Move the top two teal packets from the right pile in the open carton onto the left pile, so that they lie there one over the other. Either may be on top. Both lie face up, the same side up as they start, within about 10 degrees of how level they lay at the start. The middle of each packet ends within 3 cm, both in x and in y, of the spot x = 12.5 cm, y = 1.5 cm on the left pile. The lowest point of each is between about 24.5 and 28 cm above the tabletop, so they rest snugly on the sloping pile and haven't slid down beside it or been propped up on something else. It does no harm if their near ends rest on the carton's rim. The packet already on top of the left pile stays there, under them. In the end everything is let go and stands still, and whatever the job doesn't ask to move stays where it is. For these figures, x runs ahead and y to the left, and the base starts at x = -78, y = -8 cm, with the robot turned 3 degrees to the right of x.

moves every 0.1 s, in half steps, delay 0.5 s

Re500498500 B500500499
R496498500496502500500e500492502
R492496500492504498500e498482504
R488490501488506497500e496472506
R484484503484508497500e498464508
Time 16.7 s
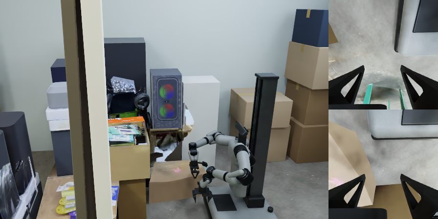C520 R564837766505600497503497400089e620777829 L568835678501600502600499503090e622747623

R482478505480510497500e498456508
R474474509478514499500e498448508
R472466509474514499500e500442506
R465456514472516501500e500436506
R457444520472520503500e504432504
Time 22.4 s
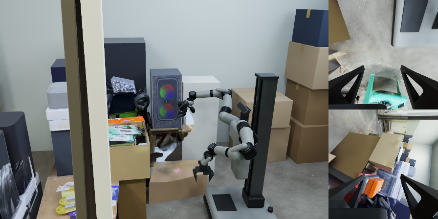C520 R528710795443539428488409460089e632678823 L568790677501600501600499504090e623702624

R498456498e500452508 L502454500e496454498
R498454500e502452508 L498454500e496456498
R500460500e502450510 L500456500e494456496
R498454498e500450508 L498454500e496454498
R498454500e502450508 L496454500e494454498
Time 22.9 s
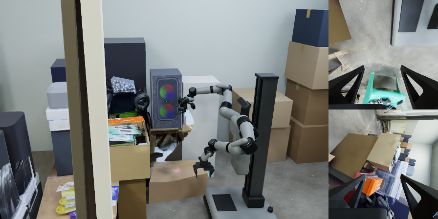C520 R528702795444540427488409460089e632669823 L568781677501600501600499504090e623693624

R500472500e502462510 L500468500e494466496
R500484498e500476508 L502482500e496480496
R498492498e500488508 L500494500e496494496
Re500492508 Le496498498
Re500494508 Le496498498
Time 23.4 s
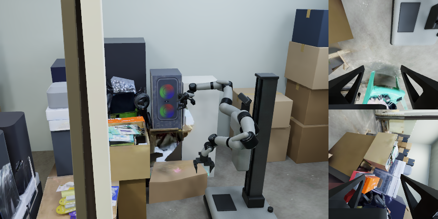C520 R528693795443539427488409460089e632661823 L568773677501600501600499504090e623686624

Re502494508 L498496500e496496498
L498496500
L498496500
hold
hold
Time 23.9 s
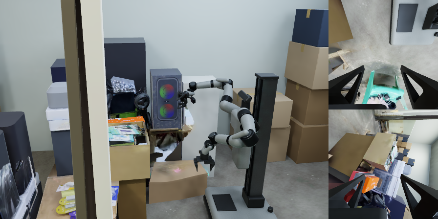C520 R528691795444539427488409461089e631658823 L569771678501600502600498503090e622683624

hold
B505500503
B510499506
B514498509
B518498510
B519497511
B519497510
B520496510
B520496510
B520496510
B520496511
B519496510
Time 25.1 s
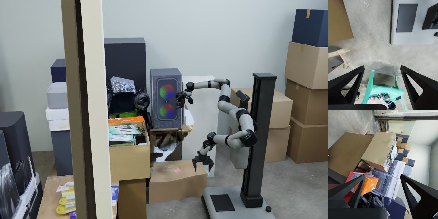C520 R521691792445539426489409460089e625658823 L565771676501600502600499506090e620683623

B519497510
B519497510
B519497511
B519496511
B519496511
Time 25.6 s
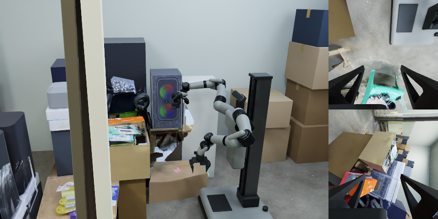C520 R513691789447539424490409460089e616658823 L560771674501600502600499508090e617683623

B519496510
B520496510
B520496510
B520496510
B520496510
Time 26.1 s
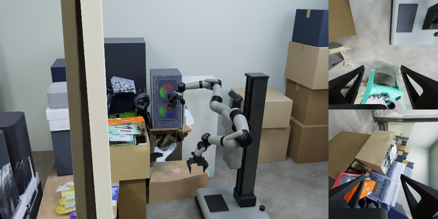C520 R505691785450539423491409460089e607658822 L555771672501600502599499511090e613683622

B519496510
B519496510
B519496511
B519496511
B519496511
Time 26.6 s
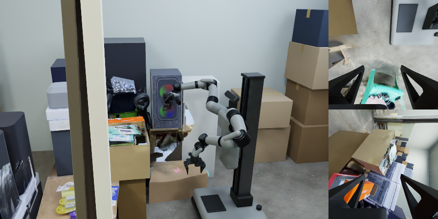C520 R498691782452539422492409460089e598658822 L551771670501600502599499514090e610683622

B519497510
B519497510
B519497510
B520497510
B520497510
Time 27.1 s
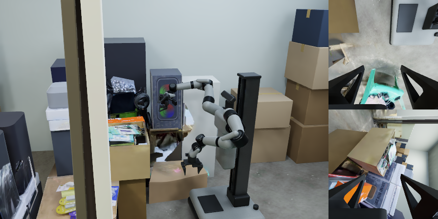C520 R490691778454539420493409459089e589658821 L546771667501600502599499517090e607683621

B520497510
B520497510
B519497510
B519497511
B519497511
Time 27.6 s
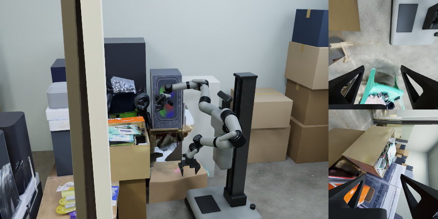C520 R482691774456539419494409459089e580658819 L541771665501600502598499519090e603683621

B519497510
B520498510
B520498510
B520498510
B520498510
